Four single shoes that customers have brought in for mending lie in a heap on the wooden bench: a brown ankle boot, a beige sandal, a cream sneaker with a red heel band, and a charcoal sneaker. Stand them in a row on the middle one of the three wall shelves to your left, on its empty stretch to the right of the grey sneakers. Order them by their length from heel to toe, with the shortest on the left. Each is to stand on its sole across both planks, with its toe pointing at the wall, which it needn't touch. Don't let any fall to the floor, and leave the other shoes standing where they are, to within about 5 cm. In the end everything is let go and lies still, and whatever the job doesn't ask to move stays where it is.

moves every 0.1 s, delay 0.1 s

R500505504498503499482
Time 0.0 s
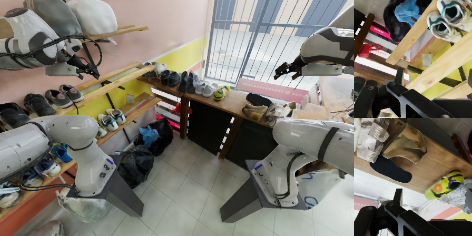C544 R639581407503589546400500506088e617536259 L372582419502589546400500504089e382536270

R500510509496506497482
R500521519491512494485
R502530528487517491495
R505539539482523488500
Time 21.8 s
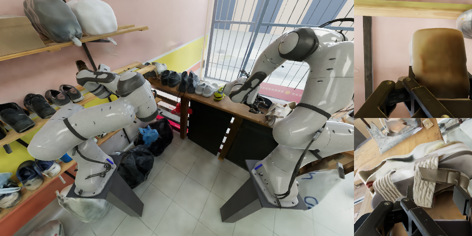C544 R661653428587538469452555432060e622533378 L333600469416519551448501415060e459573357

R491512520502494501500 L507516512496505497490
R491509518502494501500 L508515509496504498490
R491509516502494501500 L507515507496504498490
R492509515501495501500 L506515507496504498490
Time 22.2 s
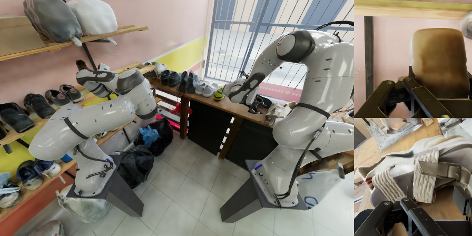C544 R661655430588538470453556432060e622535380 L332601471417519552447501415060e458573360

R493509512501496502500 L505512506496503498490
R495507509501497501500 L502508504497502498490
R498505505 L499504502
R499502502 L498502502
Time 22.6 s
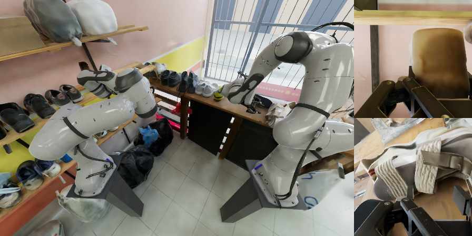C544 R659657433589539474455556430060e621536381 L334604472419522554445499417060e457571360

L498500501
hold
hold
hold
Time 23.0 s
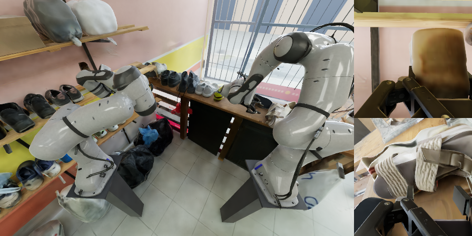C544 R659657434589539474455556430060e621537381 L334605472419524554444499417060e456569361

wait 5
R508502496499502500500 L500505500499500499490
R516505494499504500500 L499511500498500496490
R531511490499504500500 L498520501496500494490
R543518486498505500500 L497526502495499491490
R545521485499503500500 L497525502496499491490
R541521484 L497522503497499492490
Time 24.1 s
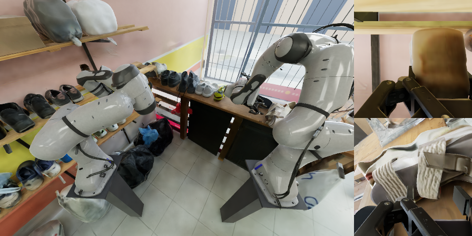C544 R667659432588538471453556432060e624537382 L333609472420527553444498417060e456568362

R532517486 L499518502498500494490
R523512488 L500516502499500496490
R513507492 L501512502
R507504494 L501508502
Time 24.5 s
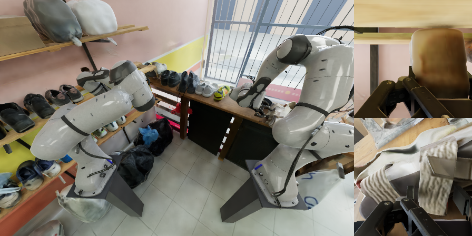C544 R677664429587538469452556432060e628539383 L333614472421532552445498417060e454565364

R503502496499499500460 L500504502501500498528
R503502496499499500460 L500503502501500498528
R503502496499499500460 L500502502501500498528
R503502496499499500460 L500503502501500498521
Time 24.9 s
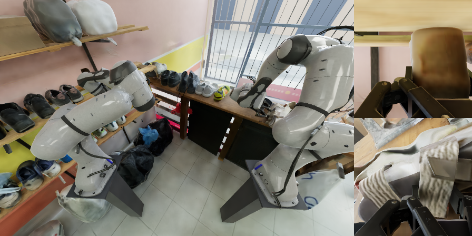C544 R678665428587538469452556432044e628539383 L333614473421532552445498417072e454565365

R503502496500499500460 L500503501501500498512
R502502497500500500460 L500504500
R502501497500500500460 L501503499
R502501497 L501502499
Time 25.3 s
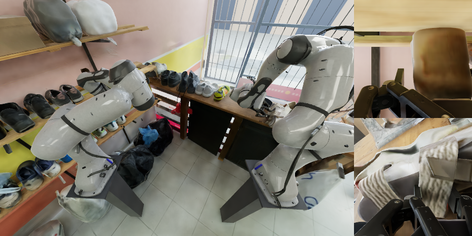C544 R678665428588538470453555432042e628539383 L333615473421532552444499417089e453565365

R502501497
R502501497
R502501497
R501501497
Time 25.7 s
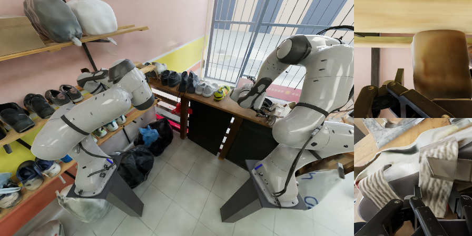C544 R678665428588538470453555431042e628539383 L333615473421533552444500417089e453564365

R501501497
R501501498
R501501498
R501501498
R501501498
R501501498
R501501498
R501501498
R501501498
R501501498
R501501498
R501501498
R501501498
R501501498
R499496502 L506497495
R496490507 L512494491
R493481513 L525488481
R490472519 L535483473
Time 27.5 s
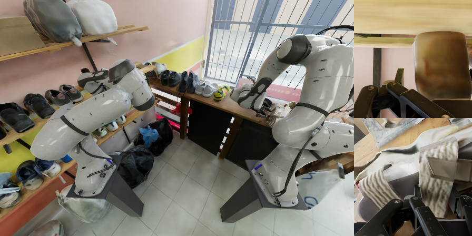C544 R678665428588538471453556432042e627538382 L336615472422533554443501418089e455564360

R488453519 L548482462
R486435518 L557484454
R463433516500500505490 L564487452499499501500
R440436516500498510490 L566489451500500502500
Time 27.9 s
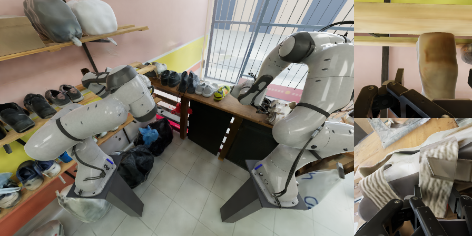C544 R677657433587540472453556432042e626535379 L351612464424535554442501418089e459564342

R419448515501496514490 L567491458502503503500
R408457513501494515490 L567492464504506504500
R406465511502493517490 L567494471505508504500
R407470511502493518490 L567495475506510504500
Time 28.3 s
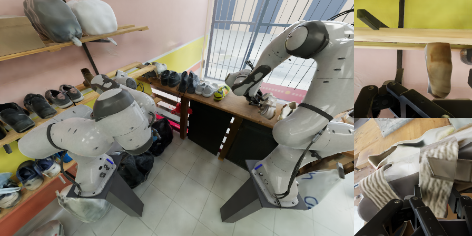C544 R656645439582552477448552432041e621527371 L375612453428534560436503423089e459568312

R410472512502493518490 L568498477505511503500
R411472513501493518490 L569500478505511503500
R410471515501493518490 L570501479505511503500
R408471517502493519490 L570501479506511503500
